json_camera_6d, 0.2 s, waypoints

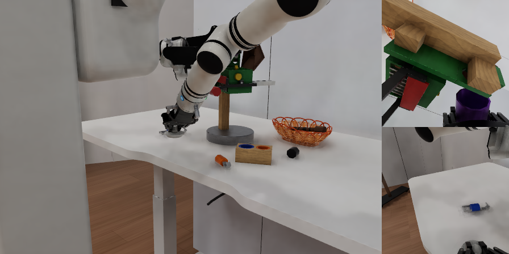R -42 0 905, -28 42 86, 93 -8 35, 17. L 113 -220 888, 91 -3 -42, 6 -98 20, 51. Camera 282, 0 -97 -24
{"right": {"position": [-0.042, 0.000, 0.905], "rotation": [-0.218, -0.904, 0.369, 0.934, -0.085, 0.346], "gripper": 0.017}, "left": {"position": [0.113, -0.220, 0.888], "rotation": [0.415, 0.203, 0.887, 0.062, -0.979, 0.195], "gripper": 0.051}}

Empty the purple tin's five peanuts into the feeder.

{"right": {"position": [-0.042, 0.000, 0.905], "rotation": [-0.218, -0.903, 0.369, 0.935, -0.085, 0.346], "gripper": 0.000}, "left": {"position": [0.102, -0.218, 0.889], "rotation": [0.404, 0.048, 0.913, 0.068, -0.997, 0.023], "gripper": 0.010}}
